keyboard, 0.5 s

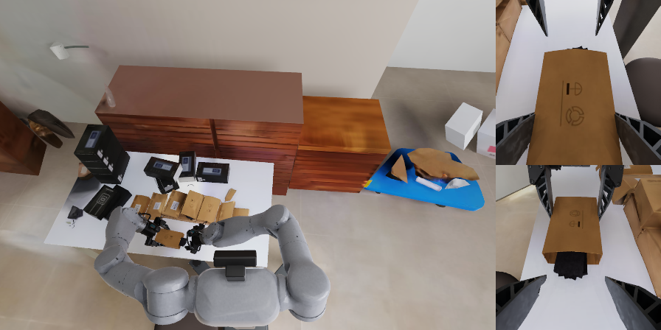R -314 1317 413, -69 71 13, 19 0 98, 65. L -431 1335 430, 55 83 -10, -19 0 -98, 75. Camera 1357, -1 84 54, 100 1 0

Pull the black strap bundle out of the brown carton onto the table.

R> a3 f4 s2 x1 L> x11
